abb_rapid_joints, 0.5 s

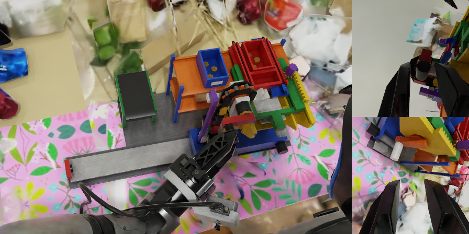R joints -55 -95 87 14 -5 -52 -4, 241 -235 148, 43 58 -69, 68 29 67, 26. L joints -57 65 -108 -25 32 13 62, 203 4 197, 46 -86 23, -1 -27 -96, 26. Camera 20 194 715, 40 -21 -89, -28 -95 10
T_ROB_R: MoveAbsJ [-54.6,-95.2,87.5,14.3,-4.6,-52.4,-4.2], vmax, fine, tool0;
T_ROB_R: g_MoveTo 26.2;
T_ROB_L: MoveAbsJ [-57.4,65.1,-107.9,-24.7,32.0,13.1,61.5], vmax, fine, tool0;
T_ROB_L: g_MoveTo 25.8;

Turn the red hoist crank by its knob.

T_ROB_R: MoveAbsJ [-46.6,-92.2,90.6,11.9,-1.9,-47.0,-17.9], vmax, fine, tool0;
T_ROB_R: g_MoveTo 26.9;
T_ROB_L: g_MoveTo 27.3;
